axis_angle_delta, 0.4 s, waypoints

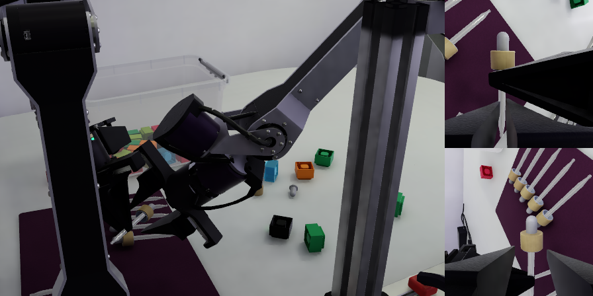R 255 161 83, 59 47 -66, -53 -39 -75, 33. L 245 192 86, -39 -29 -87, -70 -52 49, 5. Camera -355 355 518, 79 -42 -46, -47 -88 0

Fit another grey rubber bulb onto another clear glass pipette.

right position: 0.4 -0.5 0.1; rotation: -0.49 -0.29 -0.82 1.8; gripper: 3.4
left position: 0.0 0.4 -0.1; rotation: 0.90 -0.37 0.23 0.7; gripper: 0.0
